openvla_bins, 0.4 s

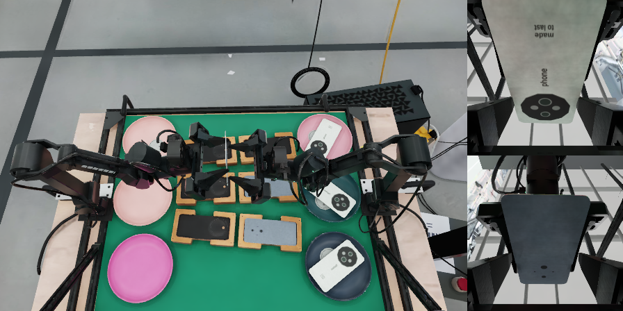R -2 16 733, -91 -15 -39, 3 91 -42, 79. L -21 0 700, 91 -18 -39, 1 -90 43, 73. Camera 989, -2 -42 -91

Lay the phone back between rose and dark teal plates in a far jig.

123 127 125 128 128 128 241 128 128 128 128 128 128 106
